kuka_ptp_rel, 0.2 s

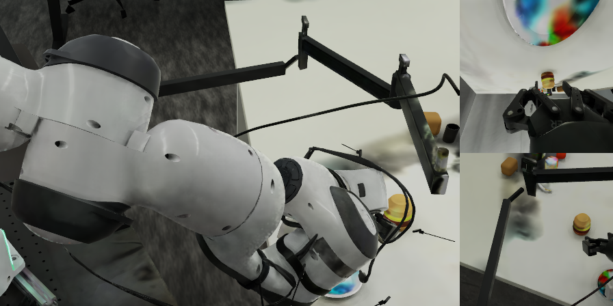R joints 17 70 47 -96 -138 188 68, 664 -174 875, 74 24 -63, -24 97 8, 65. Camera 7 -872 1614, 39 74 -55, 88 -47 0

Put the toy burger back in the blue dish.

PTP_REL {A1 0.91, A2 0.05, A3 0.17, A4 0.45, A5 -0.30, A6 -0.60, A7 -0.41}
GRIP(88.0)
